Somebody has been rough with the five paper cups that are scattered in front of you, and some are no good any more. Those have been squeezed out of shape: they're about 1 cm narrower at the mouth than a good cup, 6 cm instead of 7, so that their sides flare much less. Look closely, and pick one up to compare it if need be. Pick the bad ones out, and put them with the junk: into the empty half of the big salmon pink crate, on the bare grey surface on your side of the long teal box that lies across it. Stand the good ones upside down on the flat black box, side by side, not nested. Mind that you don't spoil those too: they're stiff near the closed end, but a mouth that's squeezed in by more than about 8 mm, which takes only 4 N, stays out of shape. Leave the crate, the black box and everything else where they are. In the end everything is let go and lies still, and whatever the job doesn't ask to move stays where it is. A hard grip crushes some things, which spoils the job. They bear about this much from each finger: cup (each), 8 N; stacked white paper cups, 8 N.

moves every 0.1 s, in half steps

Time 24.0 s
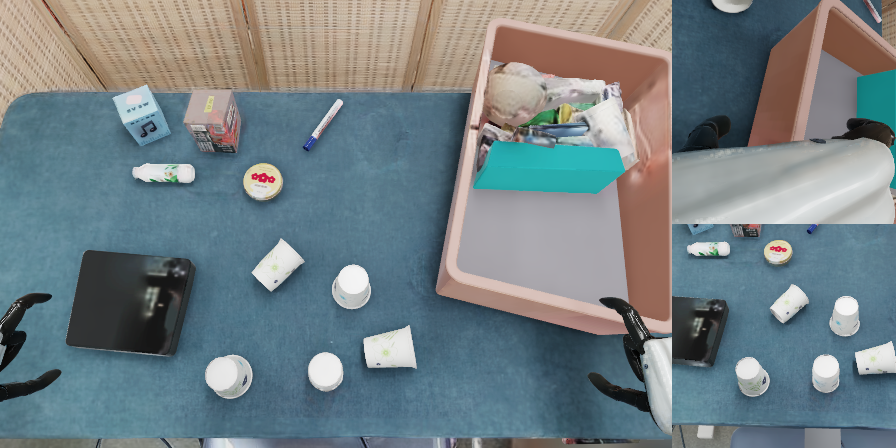C569 R592657269460577550500445584098e617592193 L407660271541579546499450587096e378591196

R479510498496494498473
R459518497492488496473
R423526499488480497491
R402532501484474494500
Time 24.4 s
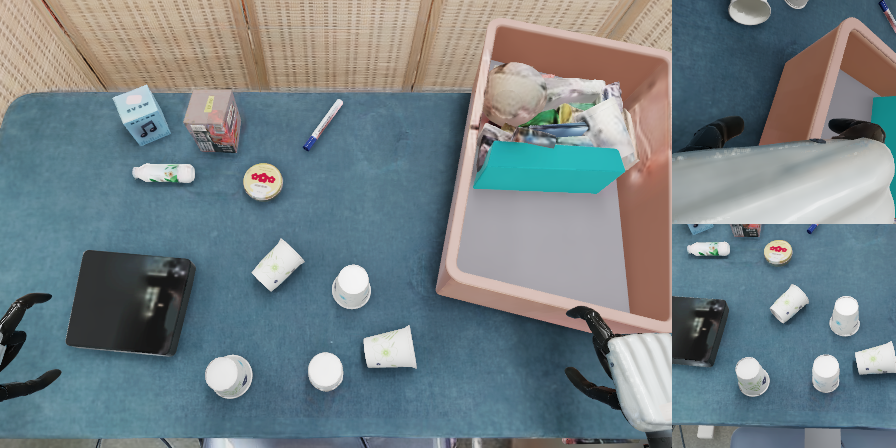C569 R584661269459581543492450586073e617592195 L407660271541579546499450587096e378591196

R388534501481470494500
R388532501480468492500
R388530501480468492500
R389530503481468491500
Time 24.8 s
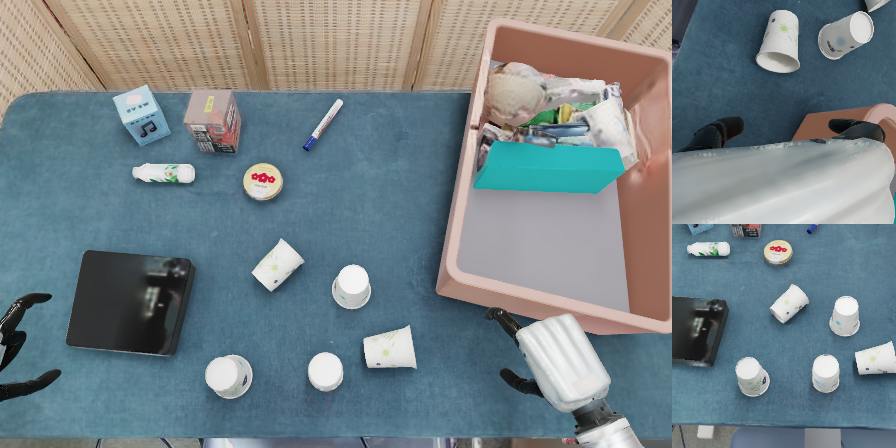C569 R559669269458589519467465588073e615591207 L407660271541579546499450587096e378591196

R387530500481468494500
R384530499481468494500
R384528499483468493500
R383526498483468493500
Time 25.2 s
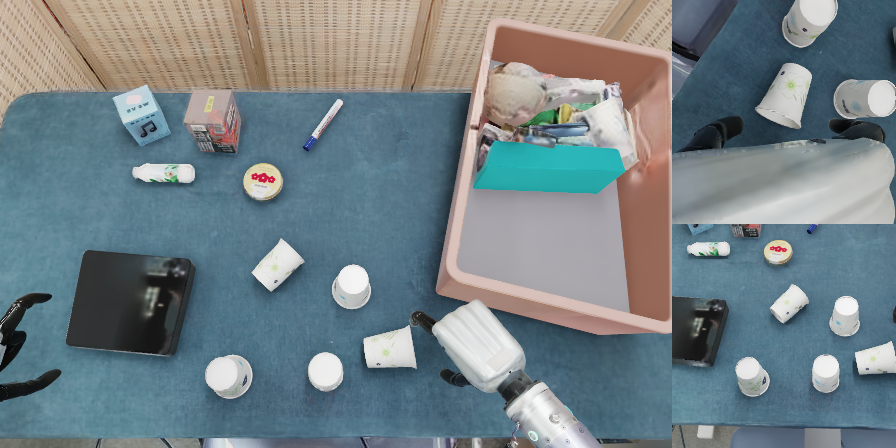C569 R536676269462593498446480582073e609591222 L407660271541579546499450587096e378591196

R382528496481468491500
R381528494481468491500
R384528492483470493500
R394530492484472492500
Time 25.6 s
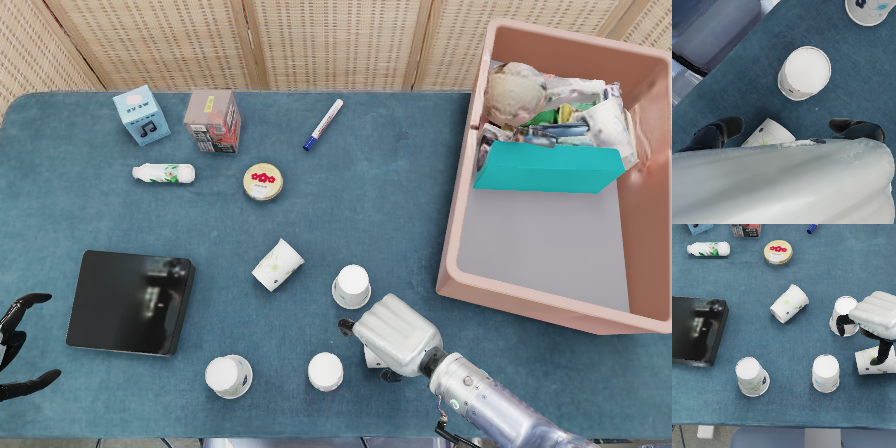C569 R513682268471593478429494570073e596592238 L407660271541579546499450587096e378591196

R420530491488480494500
R443528492494486495500
R472518495498494497500
R492506499
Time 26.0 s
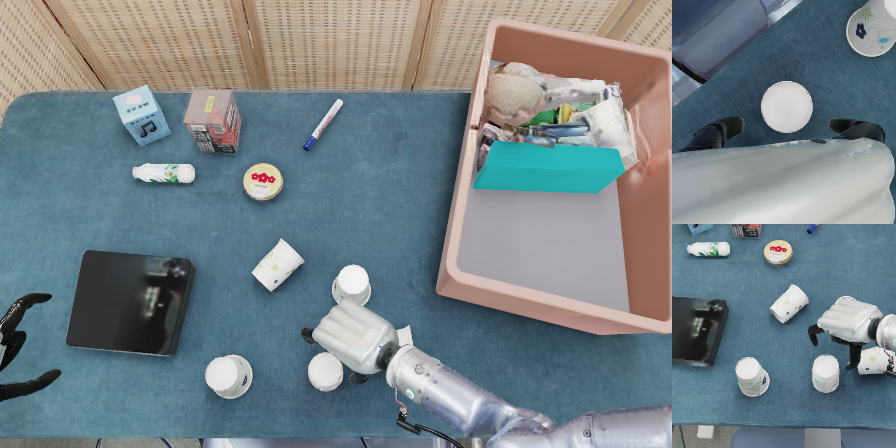C569 R503686266476593472423499564072e587594245 L407660271541579546499450587096e378591196

hold
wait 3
R494520495
R486540488497498500500
R486544483
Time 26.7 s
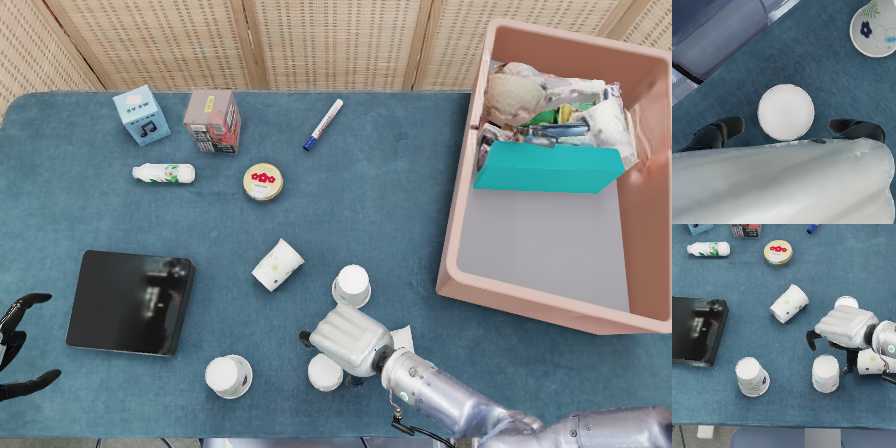C569 R502692265476593471423500563072e585598245 L407660271541579546499450587096e378591196

R488538487
R493528490
R495520493
R499510498
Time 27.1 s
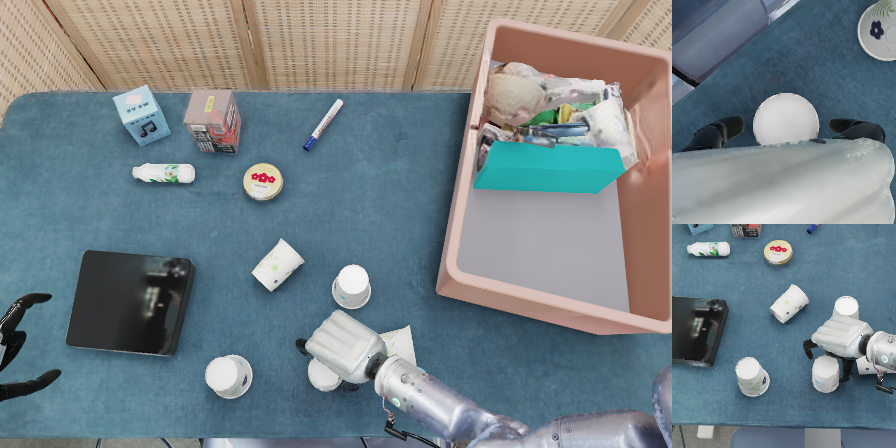C569 R500697264476593470422500563072e583603244 L407660271541579546499450587096e378591196

hold
hold
hold
R500500500500500500482
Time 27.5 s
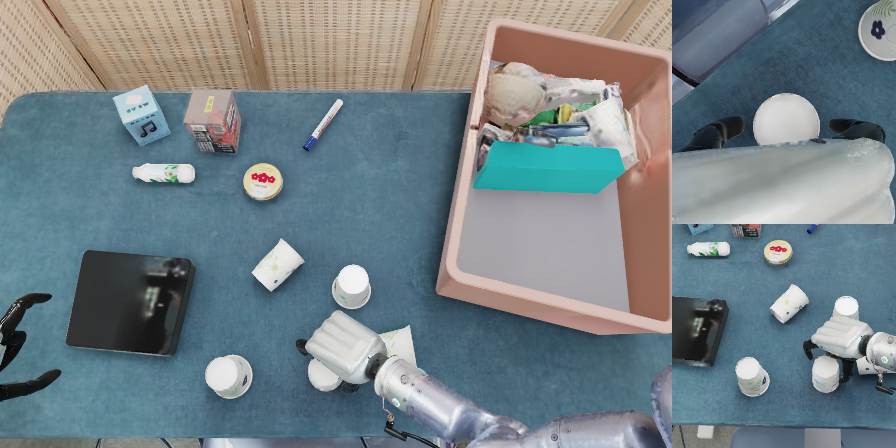C569 R501697263476593471422500563068e583604244 L407660271541579546499450587096e378591196

R500500500500500500482
R500500500500500500494
hold
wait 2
R500476500
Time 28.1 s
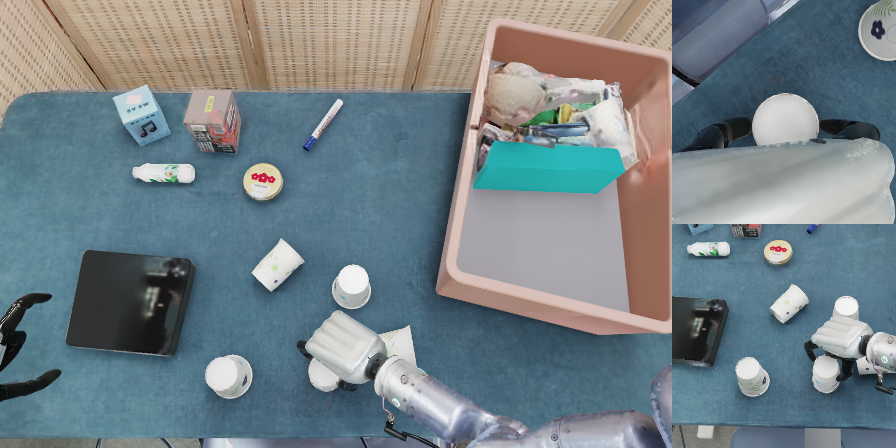C569 R501696263477593470423501563057e583602244 L407660271541579546499450587096e378591196

R500450500
R504432509
R511430519500502500500
R519438526
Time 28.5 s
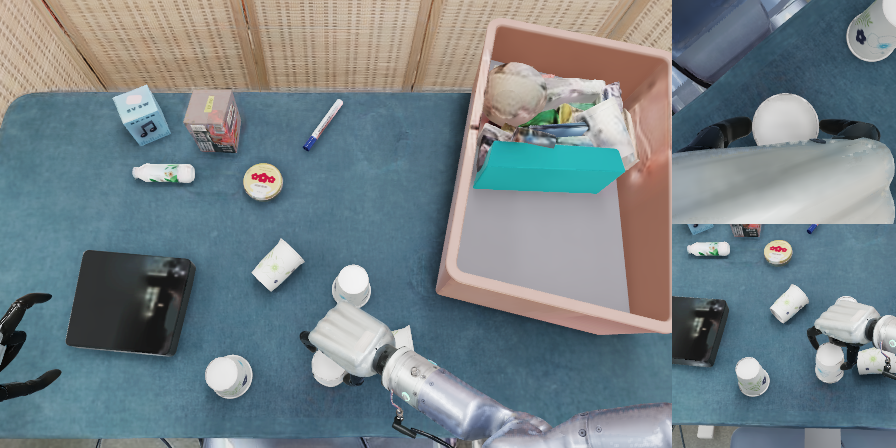C569 R503684266476593470423501564057e585591246 L407660271541579546499450587096e378591196

R520446528499502498500
R513470518
R502488506
R497498495
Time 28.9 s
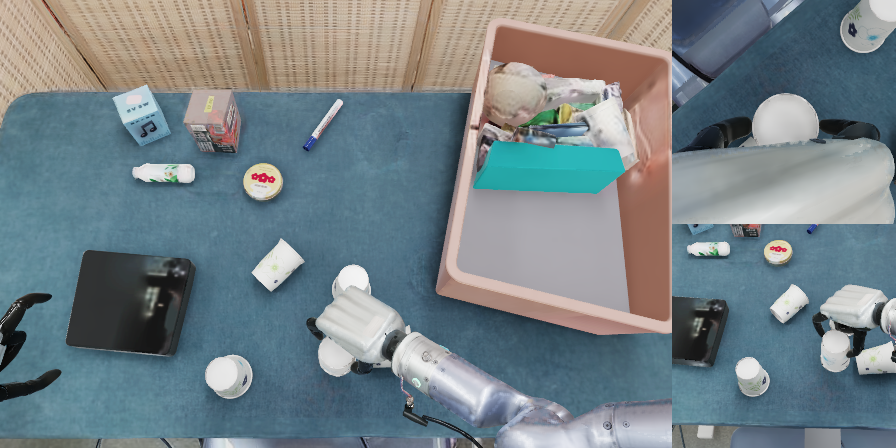C569 R505679269477593470424502565057e587584245 L407660271541579546499450587096e378591196

hold
hold
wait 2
R512478513500502500500
R523458528499504498500
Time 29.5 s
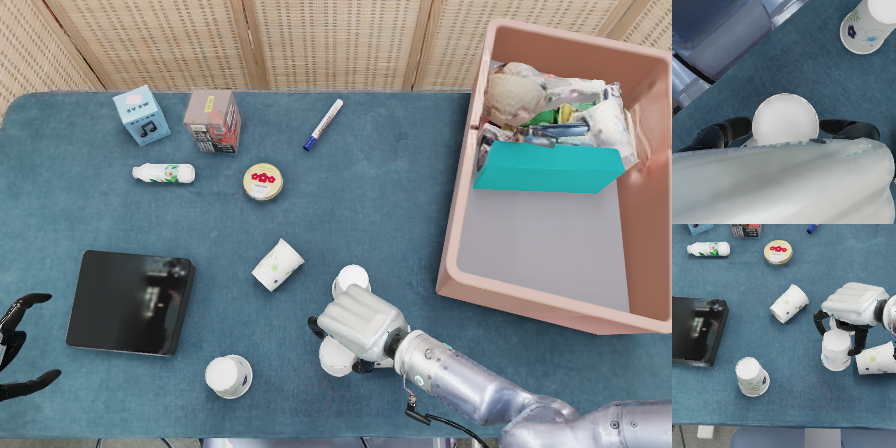C569 R505678269477592469424502565057e587583245 L407660271541579546499450587096e378591196

R543432553498506497500
R555414564498506497500
R574406580503508493500
R580408578503510493500
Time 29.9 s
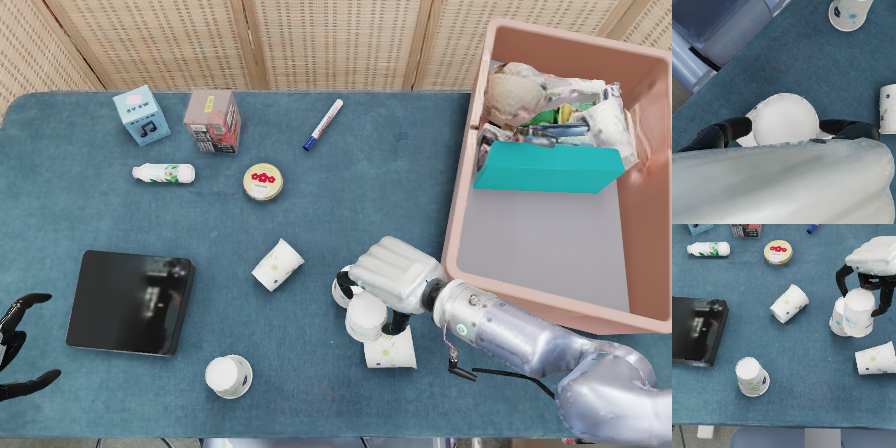C569 R517659283477592468428506569057e595568235 L407660271541579546499450587096e378591196

R587412578505514494500
R592416574507516495500
R599426570506516498500
R606432569506516498500
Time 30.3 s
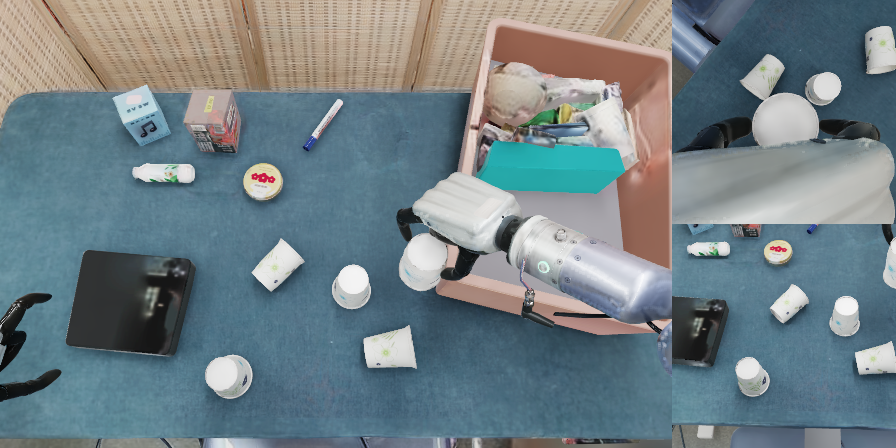C569 R537643297477594475435505576057e605568223 L407660271541579546499450587096e378591196

R612446565506516501500
R615456561507516503500
R607486547503516505500
R594506536502514506500
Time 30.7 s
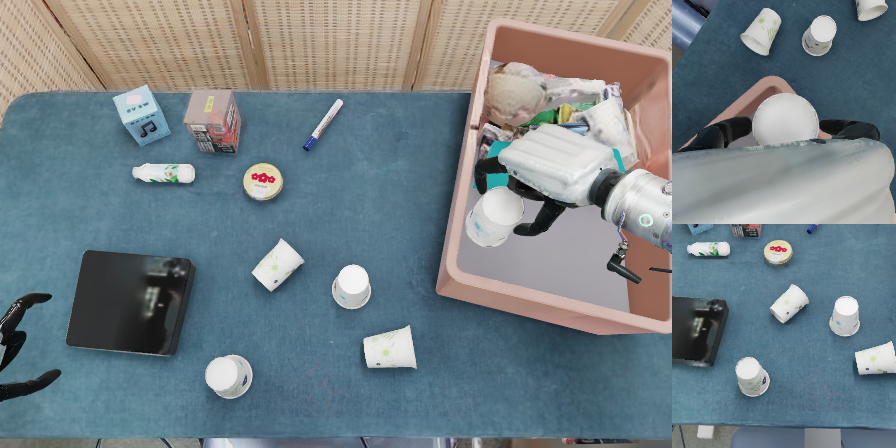C569 R559636309475595482443500582057e610577218 L407660271541579546499450587096e378591196

R573546517497512507500
R557572504496510508500
R542604490493508507500
R536620489494508509500
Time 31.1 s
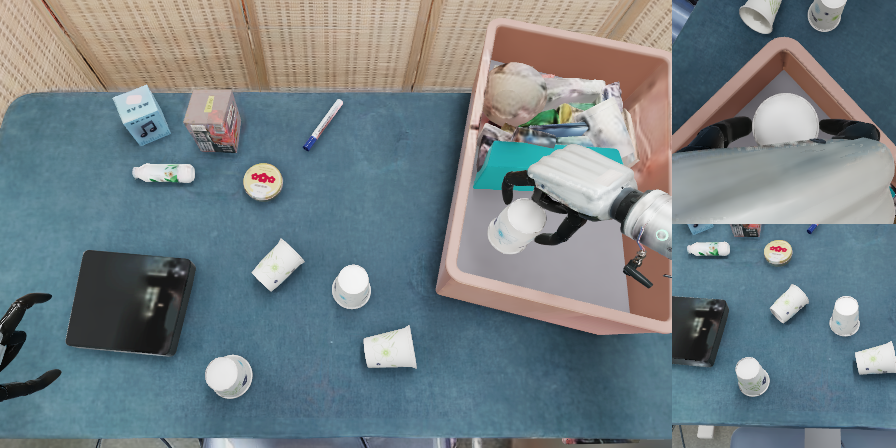C569 R570652310471594482447500585057e611591216 L407660271541579546499450587096e378591196

R519610489495506506500
R505590494496504505500
R500564500
R502548499
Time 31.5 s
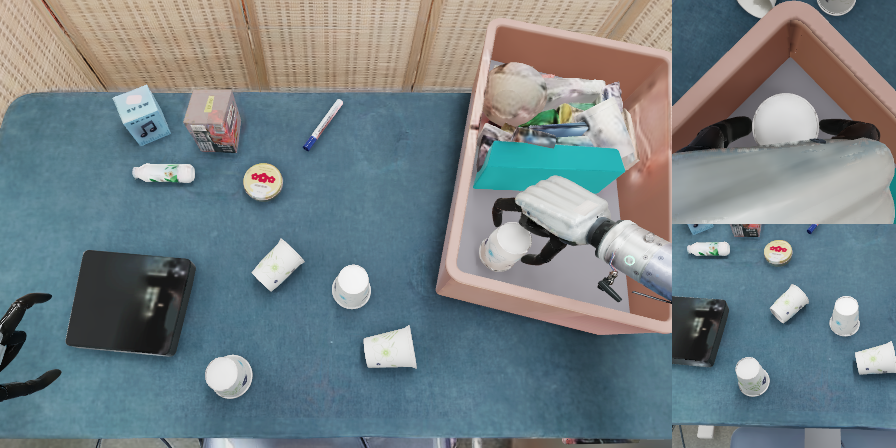C569 R572668309468593481448500586057e609603216 L407660271541579546499450587096e378591196

R500530500
R499522498
R500512500
R502504499
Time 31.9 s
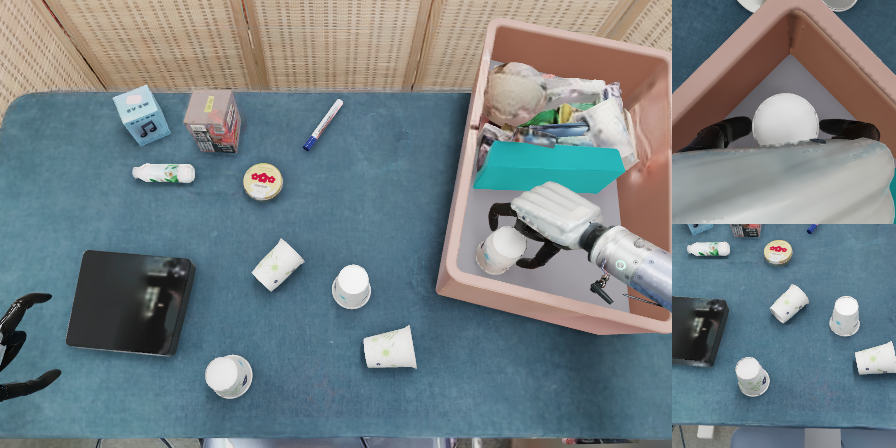C569 R572672309468593481449500586057e608607216 L407660271541579546499450587096e378591196

hold
hold
R503502500500500500521
R503500500500500500521
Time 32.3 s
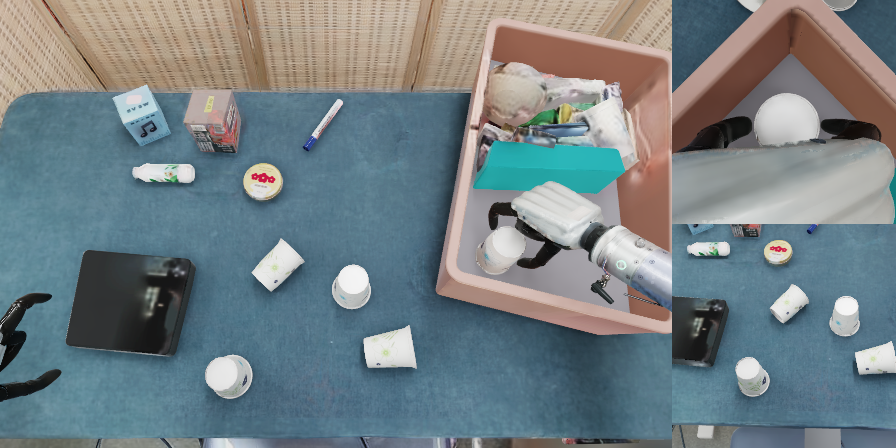C569 R572672309468593481449500586062e608607216 L407660271541579546499450587096e378591196

R500500500500502500510
R500500500500500500505
hold
hold
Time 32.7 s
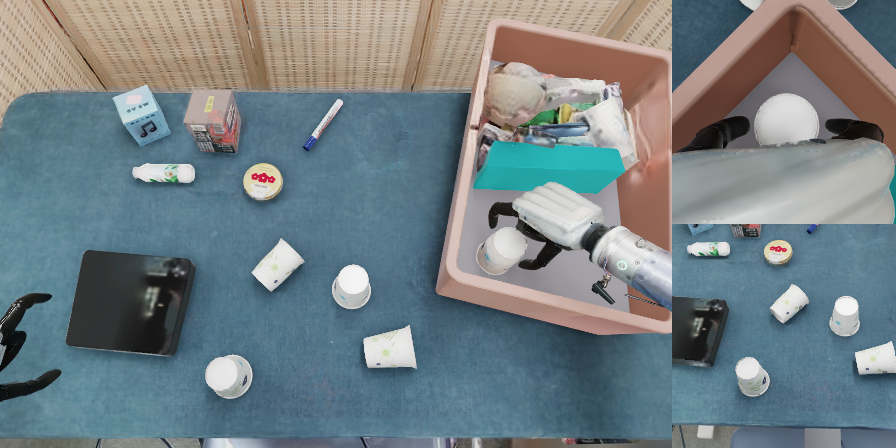C569 R572672309468593481449500586066e608606216 L407660271541579546499450587096e378591196

hold
hold
R497470500
R498438501
R496430501
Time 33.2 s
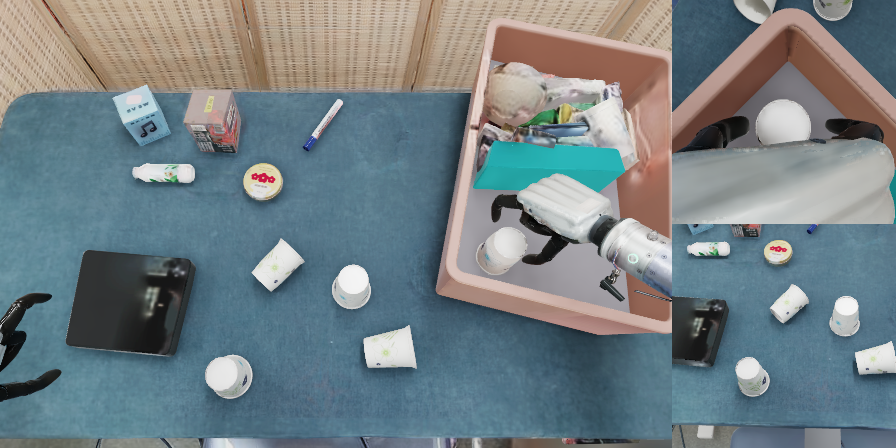C569 R571666309467592481449500586066e610603216 L407660271541579546499450587096e378591196

R487438499502498496500
R445460495509494491500
R409480496513492488500
R375500491515486487500
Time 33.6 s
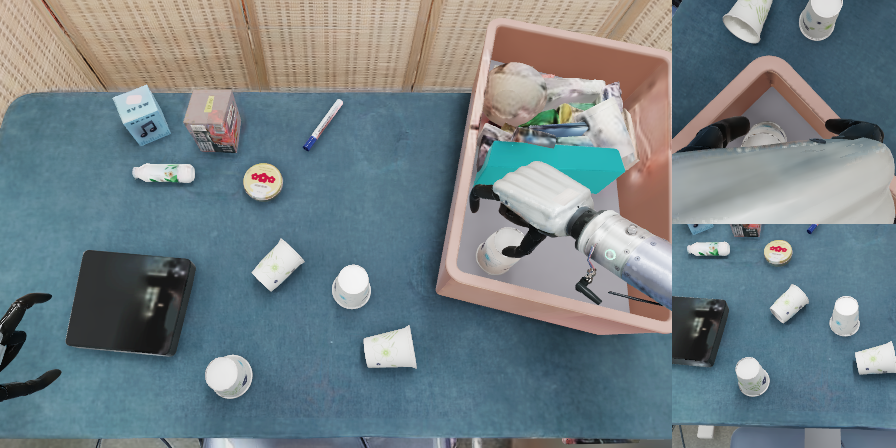C569 R557657309471595486447496585066e610590219 L407660271541579546499450587096e378591196

R365510493517484486500
R359518492516482484500
R363522494514482482500
R367530496512484482500
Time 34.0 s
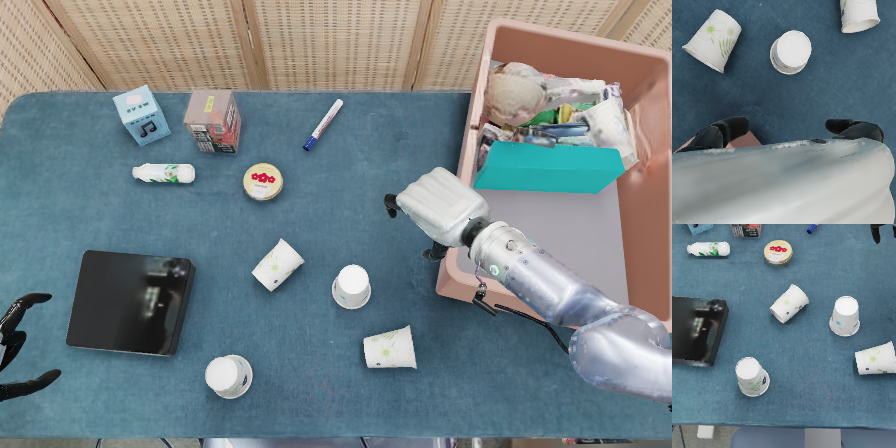C569 R532660308480598493439493579066e597574236 L407660271541579546499450587096e378591196

R362536493510486483500
R360546487510488483500
R360552487510490483500
R367564489509492481500
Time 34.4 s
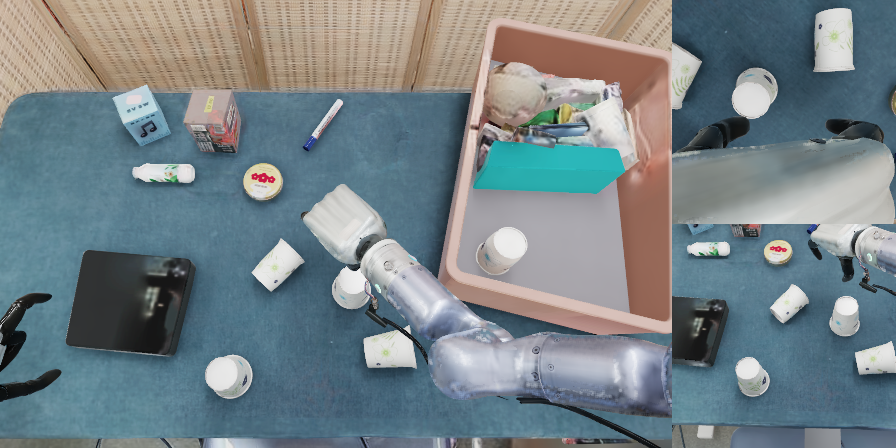C569 R500670307495600500431496573066e564576252 L407660271541579546499450587096e378591196

R371572488512492482500
R382582486510492483500
R392588486510494486500
R424576493507496490500
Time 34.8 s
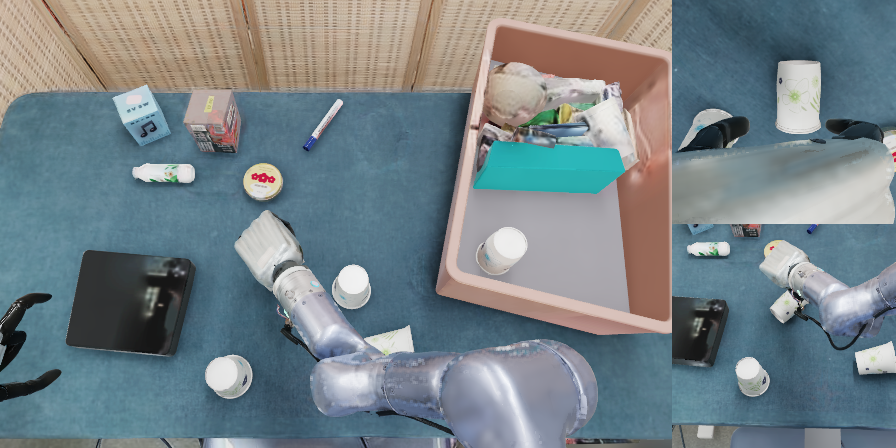C569 R477686305506600507428499569066e537590252 L407660271541579546499450587096e378591196

R451564493504498492500
R480534502
R492510499
R501498504
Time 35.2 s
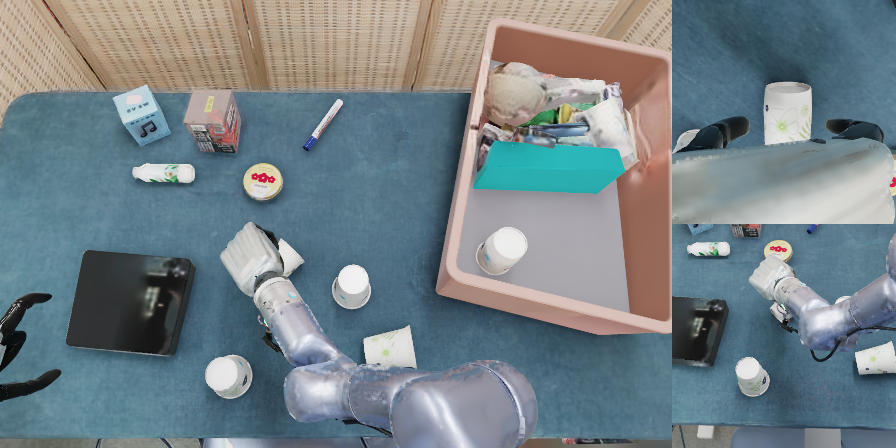C569 R473693304508599508428500569066e530598249 L407660271541579546499450587096e378591196

R502498503
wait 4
R498528501
R497558502
R499566496
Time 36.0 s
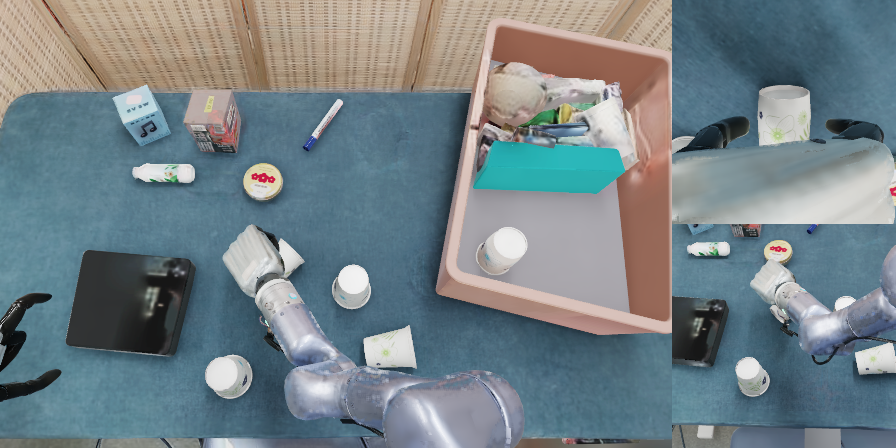C569 R473699305509599509428500569066e529603247 L407660271541579546499450587096e378591196

R500556497
R501538502
R502528499
R502514499
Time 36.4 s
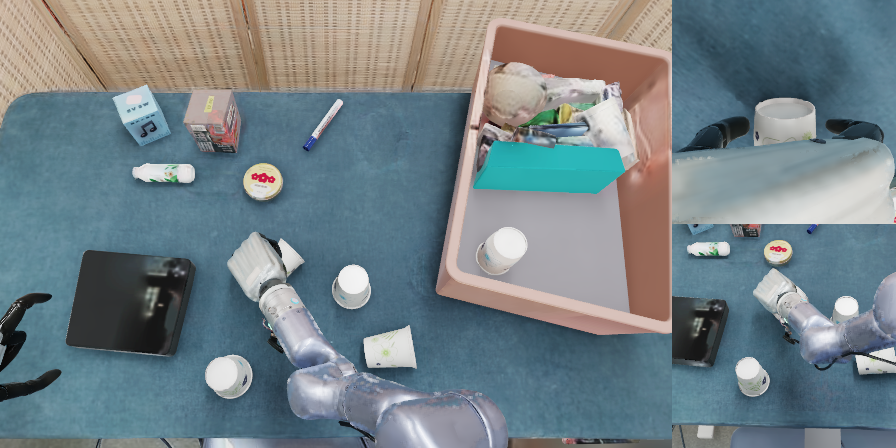C569 R473706305509599509428500569066e529611244 L407660271541579546499450587096e378591196

R502506499
hold
hold
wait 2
R499500498502500499475
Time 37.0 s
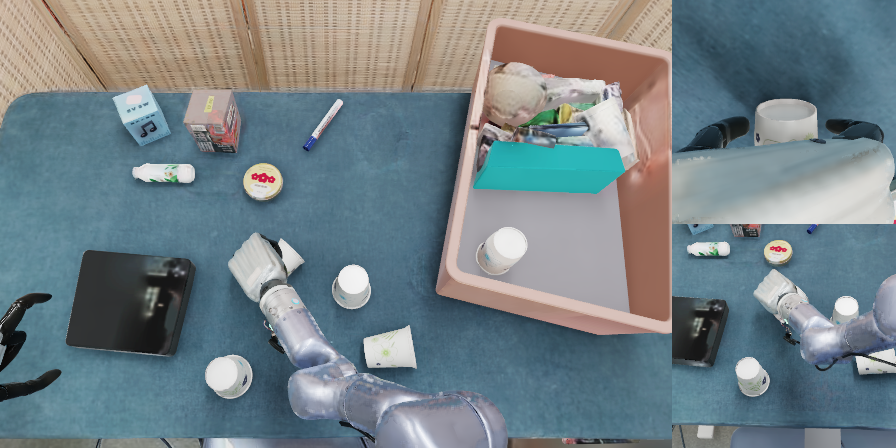C569 R473707305509599509428500569063e529611244 L407660271541579546499450587096e378591196

R499500498502500499475
R499500498500500500489
hold
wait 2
R500474500
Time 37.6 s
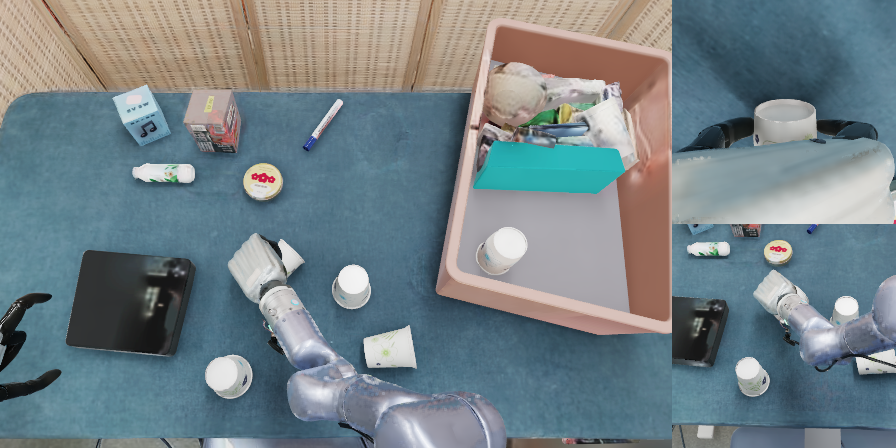C569 R473706304509599509428501569050e529610244 L407660271541579546499450587096e378591196

R500446500
R512430506
R526432506
R538442505503502500500
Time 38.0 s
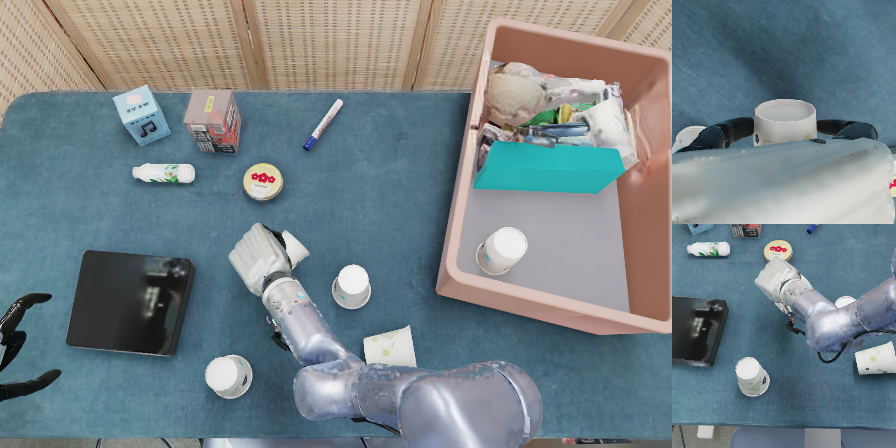C569 R476695305509599509428500569050e532599250 L407660271541579546499450587096e378591196

R545450505
R528474502
R510492503
hold
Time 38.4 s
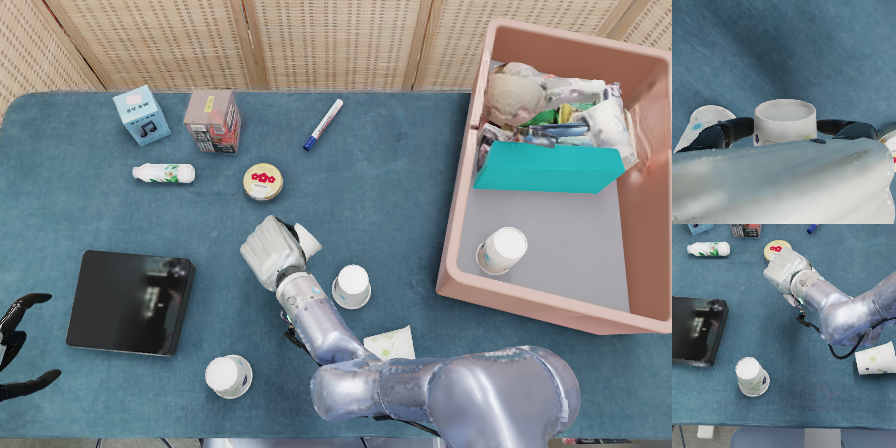C569 R481689306509599511428499570050e537593252 L407660271541579546499450587096e378591196

hold
R522482499500502500500
R543462501502504499500
R579436510503506498500
R600422510503506498500
